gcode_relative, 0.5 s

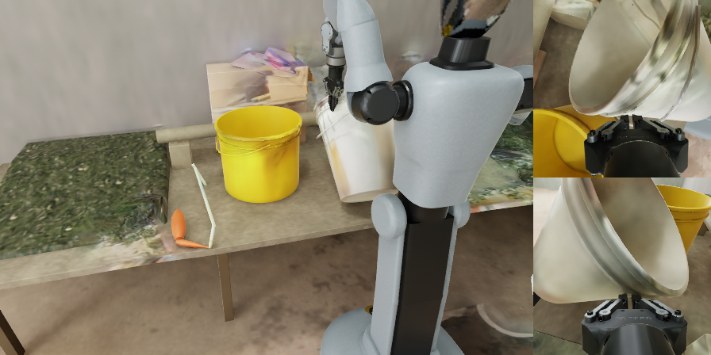R 497 -108 232, -14 78 -61, 97 23 7, 8. L 402 157 351, 16 -7 -99, -92 -37 -12, 8. Camera -786 654 809, 84 -17 -51, -21 -98 -1

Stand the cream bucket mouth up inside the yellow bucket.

T1 G91 G1 X-10.2 Y3.0 Z20.9 A-2.8 B6.2 C4.3 S8.0
T2 G91 G1 X-14.6 Y5.5 Z9.3 A-1.1 B-3.3 C-1.1 S8.2
